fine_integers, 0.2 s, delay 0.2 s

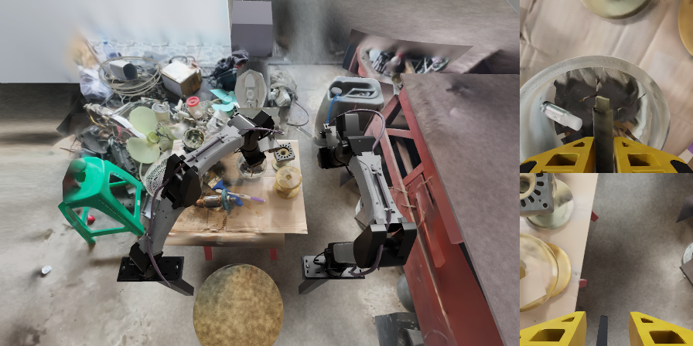R 309 -286 215, 43 7 -90, 17 -99 0, 23. L 374 -44 108, 15 -14 -98, -89 -44 -7, 9. Camera -184 -35 988, 50 -3 -87, -1 -100 2
30936,-28621,21490,-30162,-2582,-6860,2268,37426,-4425,10838,26120,-16349,3124,934

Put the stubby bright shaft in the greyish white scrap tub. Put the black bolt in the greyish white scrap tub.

31122,-28464,22221,-30076,-2647,-7168,2306,36846,-4288,7454,26344,-16326,2361,0
